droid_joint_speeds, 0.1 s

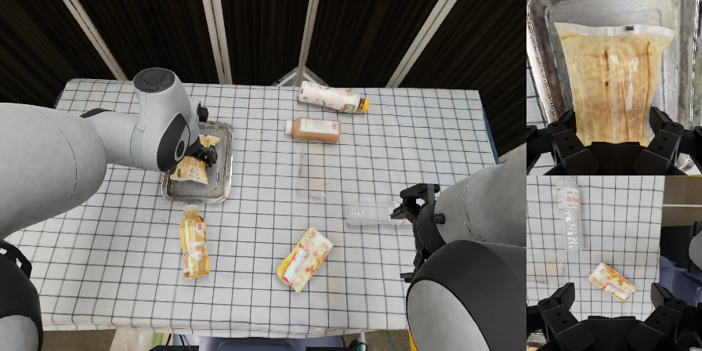R joints 0 -41 0 -154 1 112 46, 324 -245 301, -2 2 -100, -100 1 2, 85. L joints -8 30 -1 -118 1 146 -46, 580 169 34, -3 1 -100, -14 -99 -1, 76. Camera 264 -22 742, 37 0 -93, 1 -100 1

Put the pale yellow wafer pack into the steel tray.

[0.00, 0.00, 0.00, 0.00, 0.00, 0.00, 0.00, 0.00, -0.01, 0.06, 0.01, 0.00, 0.00, 0.07, -0.01, 0.11]
